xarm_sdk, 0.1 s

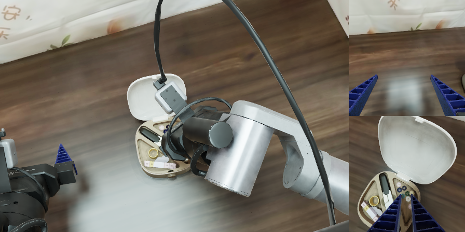R 420 -54 63, 52 22 -83, 39 -92 0, 20. L 439 218 115, 81 -13 -57, -14 -99 2, 103. Camera 153 38 881, 34 -11 -94, -31 -95 0
right.set_servo_cartesian([420.4, -54.0, 62.6, 179.9, -34.2, 22.7])
right.set_gripper_position(165)
left.set_servo_cartesian([439.4, 218.0, 114.7, 178.1, -55.4, -6.7])
left.set_gripper_position(850)

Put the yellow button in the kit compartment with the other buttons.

right.set_servo_cartesian([423.4, -66.3, 65.2, 180.3, -42.3, 26.6])
right.set_gripper_position(169)
